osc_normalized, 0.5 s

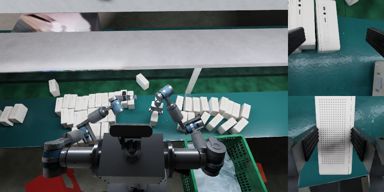R 433 -142 123, 17 0 -99, -19 -98 -3, 46. L 550 65 170, 54 -22 -81, 1 -96 26, 92. Camera -185 -38 1352, 54 -1 -84, 1 -100 2

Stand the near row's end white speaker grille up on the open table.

[-0.012, -0.007, -0.058, -0.033, 0.005, -0.011, 0.99, 0.020, 0.019, -0.052, 0.135, -0.023, 0.054, -1.00]
